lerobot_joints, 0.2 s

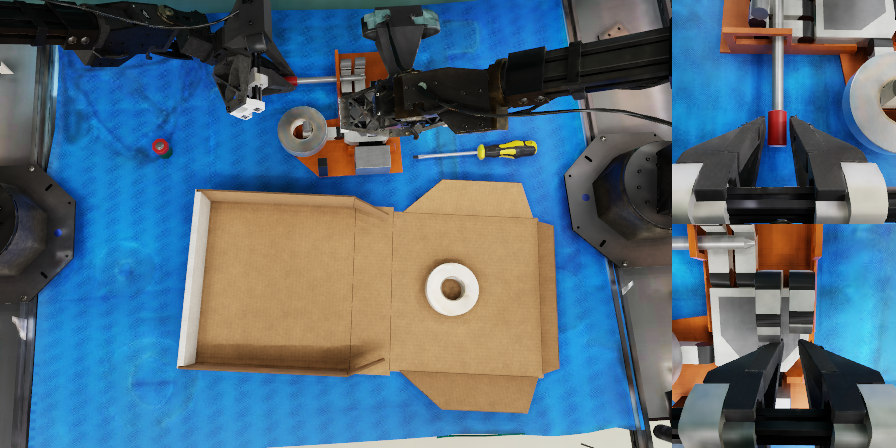R joints -11 13 23 -22 53 91, 137 -103 47, 31 0 -95, 1 -100 0, 10. L joints 38 19 31 -85 27 112, 216 47 29, 0 -71 -70, -100 -1 1, 13. Camera -170 -7 771, 20 -1 -98, -6 -100 0
{"right_j1.pos": -11.3, "right_j2.pos": 13.4, "right_j3.pos": 22.7, "right_j4.pos": -21.9, "right_j5.pos": 52.6, "right_j6.pos": 90.9, "right_grip.pos": 16, "left_j1.pos": 38.4, "left_j2.pos": 18.7, "left_j3.pos": 30.8, "left_j4.pos": -85.1, "left_j5.pos": 26.7, "left_j6.pos": 112.4, "left_grip.pos": 21}

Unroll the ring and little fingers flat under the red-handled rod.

{"right_j1.pos": -13.3, "right_j2.pos": 13.6, "right_j3.pos": 21.4, "right_j4.pos": -21.6, "right_j5.pos": 52.7, "right_j6.pos": 88.9, "right_grip.pos": 14, "left_j1.pos": 38.4, "left_j2.pos": 18.7, "left_j3.pos": 30.8, "left_j4.pos": -85.1, "left_j5.pos": 26.7, "left_j6.pos": 112.4, "left_grip.pos": 0}
